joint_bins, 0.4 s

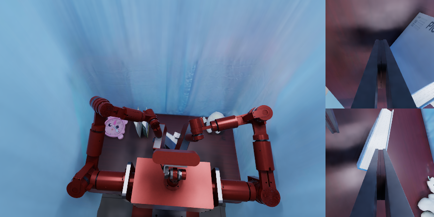R joints 20 95 -5 -101 83 71 36, 314 -32 210, 36 27 -89, 91 -31 28, 0. L joints -45 101 44 -99 27 -38 37, 275 46 139, -3 -18 -98, 99 -12 -1, 0. Camera -140 38 1222, 55 3 -83, 7 -100 1

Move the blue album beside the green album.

130 124 132 118 129 132 133 0 134 133 110 157 143 88 165 147
